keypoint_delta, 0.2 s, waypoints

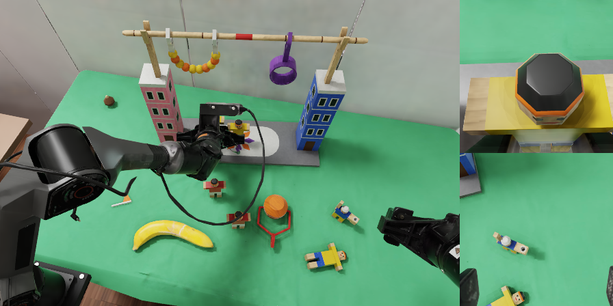R 300 469 145, 18 79 59, 95 2 -31, 81. L -43 660 457, 5 65 76, 100 -1 -6, 30. Camera 724, 0 86 51, 100 0 0

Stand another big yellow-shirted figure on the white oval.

R500499501495501500504502498 L501502503469500502528500498
